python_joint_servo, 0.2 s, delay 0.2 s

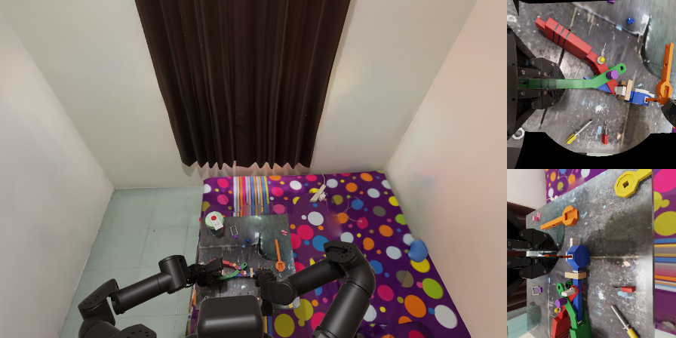R joints -102 -40 142 -135 54 28 63, 378 -110 102, 52 1 -86, -3 100 0, 9. L joints -44 53 -71 -119 37 54 -18, 364 81 29, 16 -48 -86, -96 -29 -1, 16. Camera -40 -46 1335, 65 -2 -76, 0 -100 2
right.servo_j([-1.780, -0.700, 2.481, -2.358, 0.935, 0.481, 1.092])
right.gripper.move(0.009)
left.servo_j([-0.760, 0.921, -1.234, -2.083, 0.641, 0.937, -0.311])
left.gripper.move(0.016)

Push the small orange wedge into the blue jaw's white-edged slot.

right.servo_j([-1.748, -0.686, 2.490, -2.333, 0.951, 0.496, 1.080])
right.gripper.move(0.000)
left.gripper.move(0.000)
